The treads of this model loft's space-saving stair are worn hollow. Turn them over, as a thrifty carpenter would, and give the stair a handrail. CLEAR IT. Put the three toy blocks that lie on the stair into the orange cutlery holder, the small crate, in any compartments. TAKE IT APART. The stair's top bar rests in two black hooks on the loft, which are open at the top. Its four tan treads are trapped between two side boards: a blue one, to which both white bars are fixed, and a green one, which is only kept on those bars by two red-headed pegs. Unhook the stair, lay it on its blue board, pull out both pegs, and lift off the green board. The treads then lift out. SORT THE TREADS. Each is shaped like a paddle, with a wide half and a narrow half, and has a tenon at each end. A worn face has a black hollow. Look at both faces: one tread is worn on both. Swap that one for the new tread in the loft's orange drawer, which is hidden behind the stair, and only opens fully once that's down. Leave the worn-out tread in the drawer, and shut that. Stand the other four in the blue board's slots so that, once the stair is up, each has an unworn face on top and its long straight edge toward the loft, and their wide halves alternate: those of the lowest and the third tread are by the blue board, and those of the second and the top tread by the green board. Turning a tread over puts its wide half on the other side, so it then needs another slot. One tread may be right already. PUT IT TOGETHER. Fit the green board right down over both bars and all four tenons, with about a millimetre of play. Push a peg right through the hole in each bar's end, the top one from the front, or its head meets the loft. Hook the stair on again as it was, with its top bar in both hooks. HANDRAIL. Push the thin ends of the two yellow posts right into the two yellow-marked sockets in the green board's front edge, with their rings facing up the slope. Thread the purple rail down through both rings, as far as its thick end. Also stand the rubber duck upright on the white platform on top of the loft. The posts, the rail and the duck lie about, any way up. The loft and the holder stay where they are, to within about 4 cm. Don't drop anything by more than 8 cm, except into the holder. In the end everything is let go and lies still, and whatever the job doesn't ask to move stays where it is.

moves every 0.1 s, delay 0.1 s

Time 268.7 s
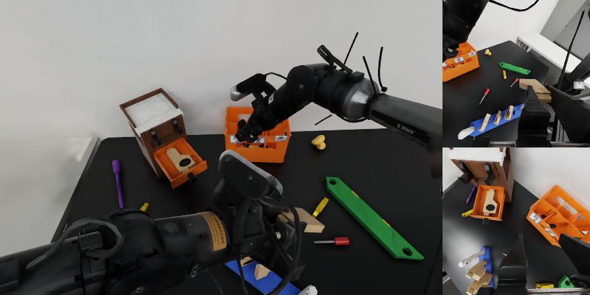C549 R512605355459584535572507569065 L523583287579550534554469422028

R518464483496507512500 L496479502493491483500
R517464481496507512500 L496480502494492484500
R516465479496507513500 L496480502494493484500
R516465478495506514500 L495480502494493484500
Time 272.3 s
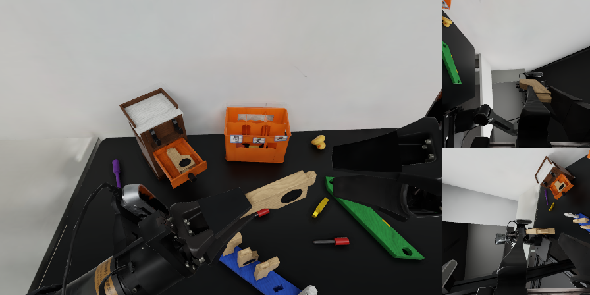C549 R525549284408527527532594515065 L505559281586478546482402487028

R498503494496501503500 L495489495500502493500
R496504496497501503500 L495489495500502493500
R494504496497500502500 L494489495499502492500
R494504498497500502500 L494489495499502493500
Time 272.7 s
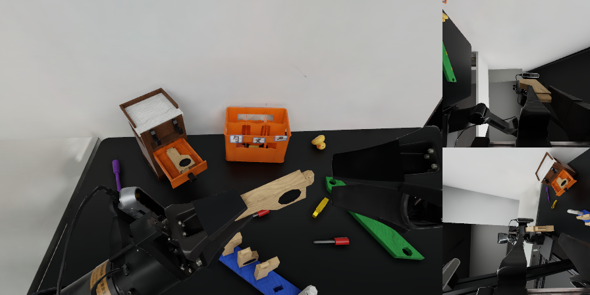C549 R524549282407526526529595512065 L504558280586475545478403489028

R497503499 L496490496500502494500
R499504500 L497491497501501496500
R499505500 L497492497502501497500
R499505500 L498492497502501497500
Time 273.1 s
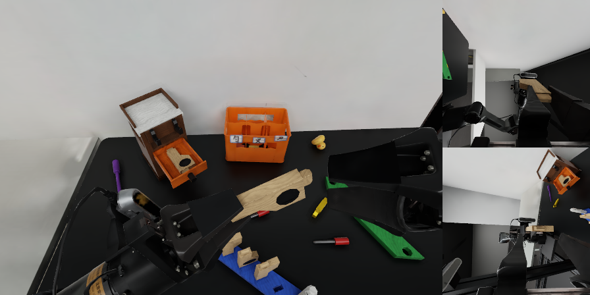C549 R523549281406525525528595512065 L503557280585473545474404491028

R500505500 L498492497502500497500
R500504501 L498492497503500498500
R500504500 L498492498503500498500
R499504500 L497493499502500498500
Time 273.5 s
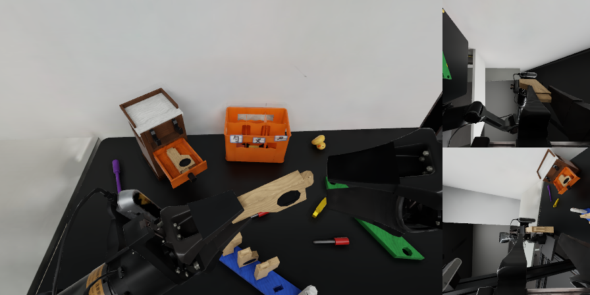C549 R523549281406525525528595511065 L503557279585473544474404491028

R499504500 L497492498502500498500
R500504500 L498493498502500498500
R500504500 L498493498502500498500
R500504500 L498494499
R500504500 L498494498
R500504500 L498494498
R499504500 L498494498
R499504500 L498493499502501498500
R500504500 L498493498502501498500
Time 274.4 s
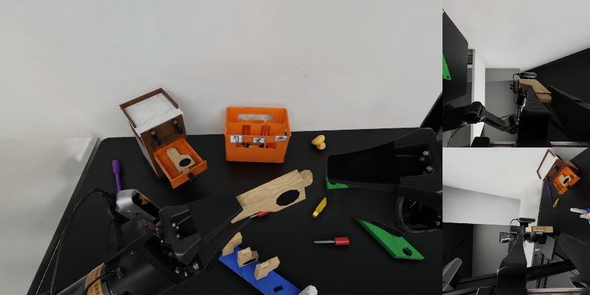C549 R523549281406524525528595511065 L503557279585473545474404491028

R500506500 L499493498
R499507501 L499494498503500498500
R499510501498501501500 L499494498503500498500
R499511502498501501500 L499494498503500499500
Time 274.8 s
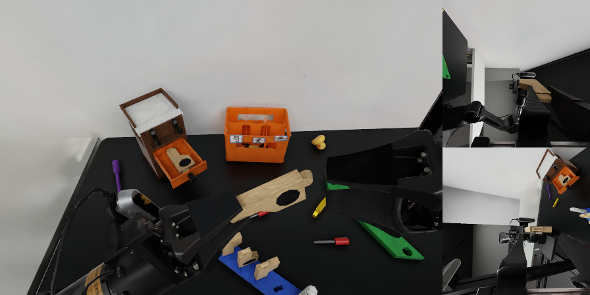C549 R523550281407525525528595511065 L503557279585472544473404492028

R499510502 L499494499
R499508501498500502500 L499494499
R499507501 L499494499
R499506501 L499494498
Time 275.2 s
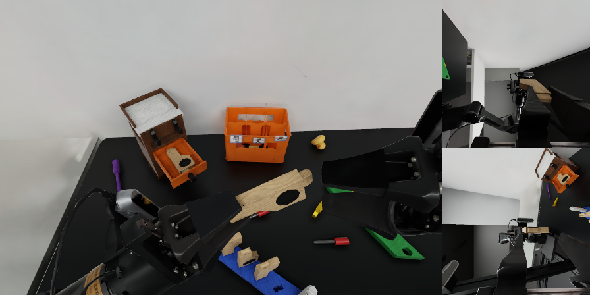C549 R523552281406524525527596509065 L503556279585472544473404491028

R500505501 L499494498
R500504501 L499494499
R500504501 L499494499
R500504501 L499494499
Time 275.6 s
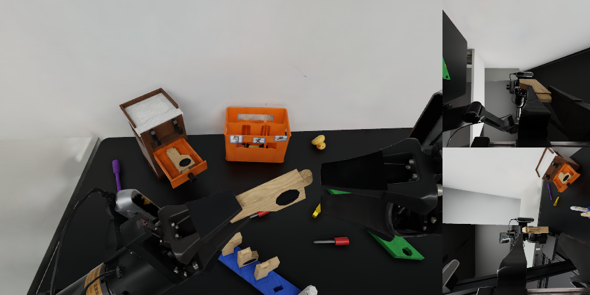C549 R523552281406523525526596509065 L503556279585472544473404491028

R500504501 L499494499
R500504501 L499494498
R500504501 L499494498
R500503501 L499494499
L499494499
L499494499
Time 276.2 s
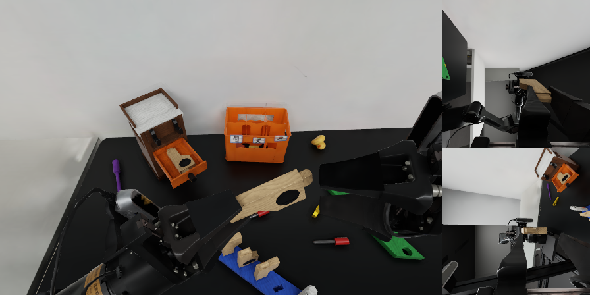C549 R523553282406524525526596508065 L503556279585472544473404491028

L499494498
L499494498
R498500500 L499494498
R496500501 L499494499
R492501502 L499494499
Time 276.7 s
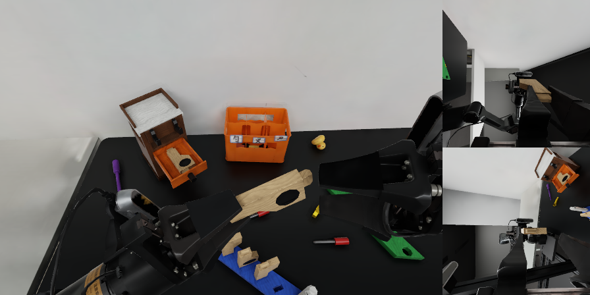C549 R522553282406523525526596508065 L503556279585472544473404491028

R489501503 L499494499
R488502504 L499494499
R489505506 L499494499
R491505506 L499494499
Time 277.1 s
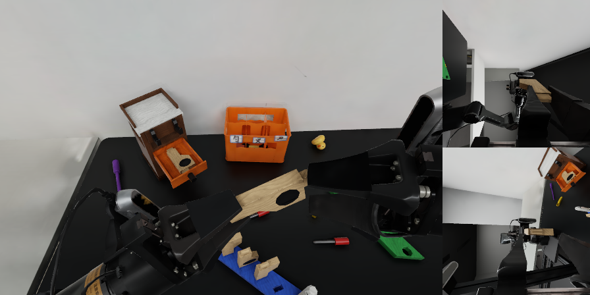C549 R519553282406521525524597509065 L503556279585472544473404491028

R492504505 L499494499
R492505505 L499494499
R493504504 L499494498
R495504504 L499494498
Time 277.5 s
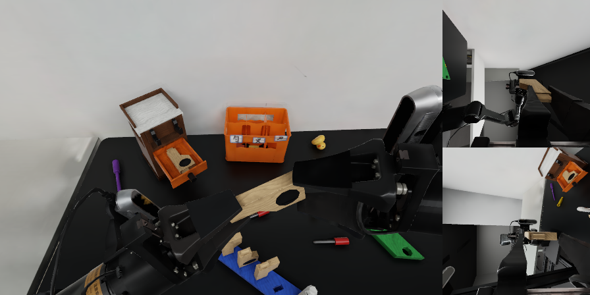C549 R517553283406521525524597509065 L503556279585472544473404491028

R496503503 L499494498
R497503503 L499494499
R498502502 L499494499
R499502502 L499494499
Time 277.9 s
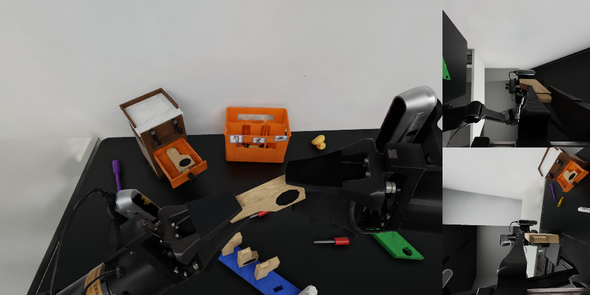C549 R515554283406521525524597509065 L503556279585472544473404491028

R499502502 L499494499
R499502502 L499494499
R499502502 L499494499
R499502501 L499495499
R499502501 L499495498
L500495498
L500496498
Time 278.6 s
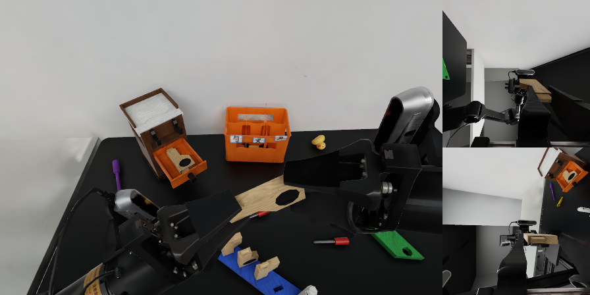C549 R515554283406522525525597509065 L503556279585472544473404491028

L500496499
L499496500
L499496500
L500496499
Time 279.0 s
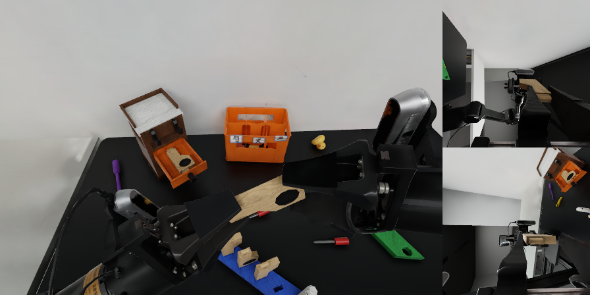C549 R515555283406523525526596508065 L503556279585471544473404490028

R500498500 L500496499
R500498500 L500496499
L500496499
L500496499
L500496499
R500498500501500500495 L500496499
R500499500501500500495 L500496499
R500499500500500500490 L500496499
R500500500500500500490 L500496499
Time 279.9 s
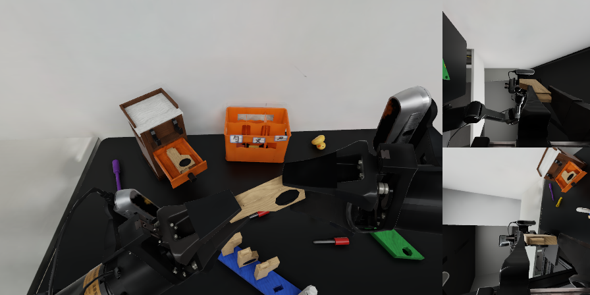C549 R515554284406523525526596509059 L503556279585471544473404490028

R500500500500500500490 L500496499
R500500500500500500490 L500496499
R500500500500500500490 L500496499
R500500500500500500490 L500496499
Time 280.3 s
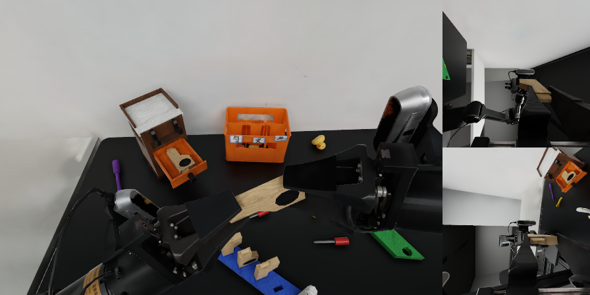C549 R515554284406523526526596509048 L503556279585472544473404490028

R500500500500500500495 L500496499
R500500500500500500495 L500496499
R500500500500500500495 L500496499
R500500500500500500505 L500496499
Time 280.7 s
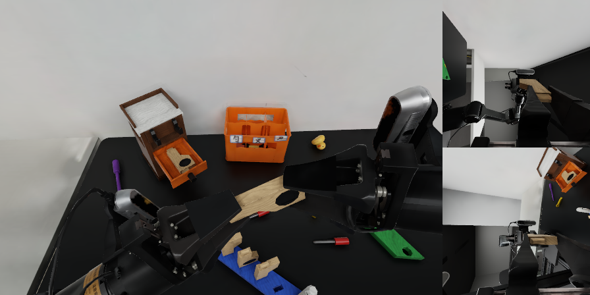C549 R515554284406523526526596509048 L503556279585472544473404490028

L500496499
L500496499
L500496499
L500496499
L500496499
L500497499
L500497499
L500497499
L500497499
L499497500
L499497500
L500497499
L500497499
L500497499501500499516
L499497500500500499516
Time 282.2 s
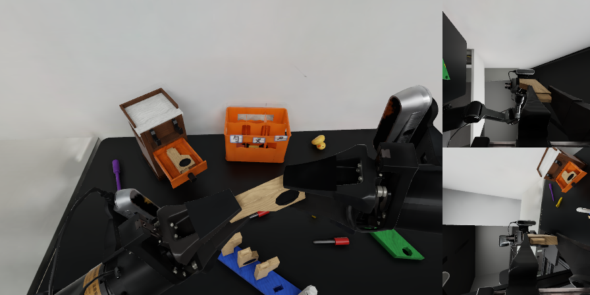C549 R515554284406523526526596509048 L503556279585471544473404490030

L499497500500500499510
hold
hold
hold
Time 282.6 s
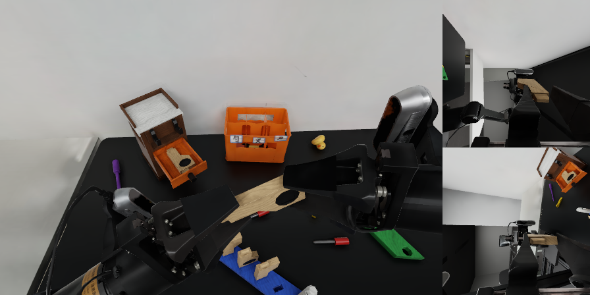C549 R515554284406523526526596509048 L503555279585470544472405490043

R501500500 L494503497
L489505494
R508502498502501496500 L484512492501499503500
R515503497505502492500 L481518492502498506500
R527507497507505487500 L490522497505496512500
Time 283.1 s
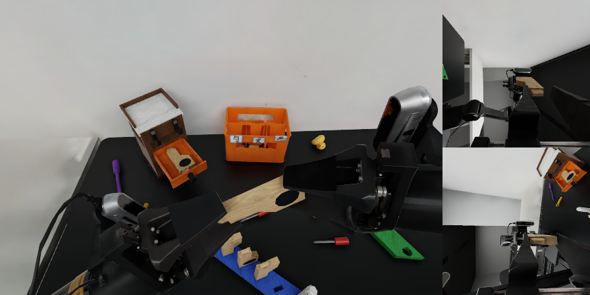C549 R515555283406524526527596508048 L499556277585470543472405489043

R537508497510507482500 L500524503507495517500
R543512497510509481500 L508526508508495520500
R545514498510510481500 L513528510508495523500
R532511499507508486500 L511522508505496517500
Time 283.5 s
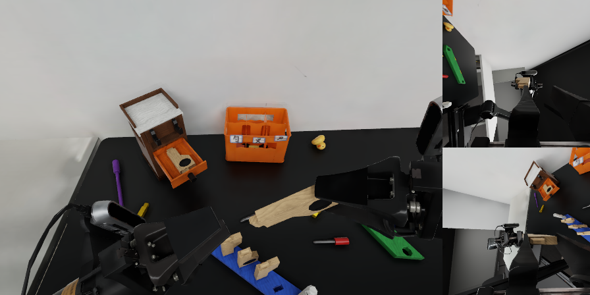C549 R526559283415538536545588515048 L498561277587479544487403480043

R529516499507507487500 L511521508506497517500
R531521498508507487500 L512523508506498518500
R527522498507506488500 L511521507505498516500
R529527498507506486500 L511523507507499518500
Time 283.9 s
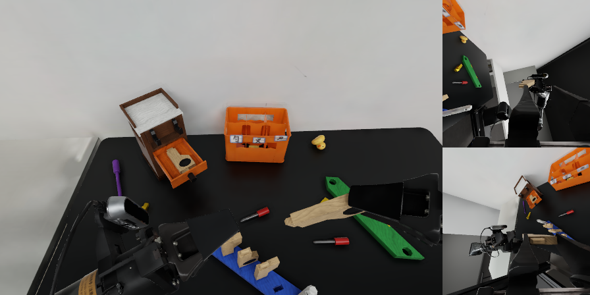C549 R537562283424545547558579518048 L502566279588491546504404473043

R532529500508507485500 L511524507508499519500
R529526500507507487500 L509522507505499517500
R531527500508507485500 L509524506507500519500
R534527500509507484500 L510527507507500520500
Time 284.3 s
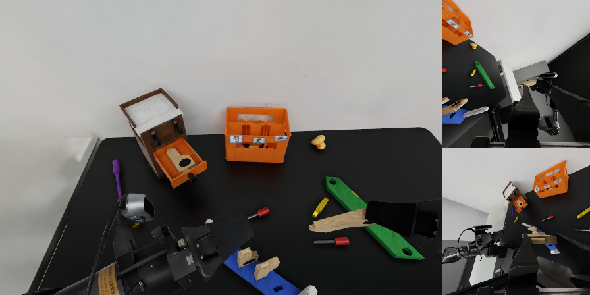C549 R545570284435551557570569519048 L505571280589502546521409464043

R527522500507506487500 L508523506505500516500
R522518501505504490500 L507525506505501518500
R518514501504503492500 L508527506506502520500
R512509500503502495500 L508531506508503523500
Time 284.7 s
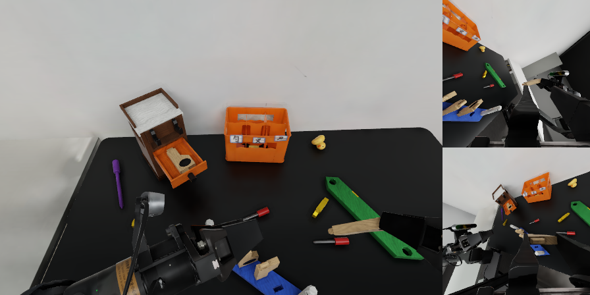C549 R553577284445554564580557519048 L507577282588514546536417458043

R508505501502502498500 L508534505509505525500
R504501501 L507534504509506525500
R502500501 L506534504508506524500
R502500501 L505533503509508524500
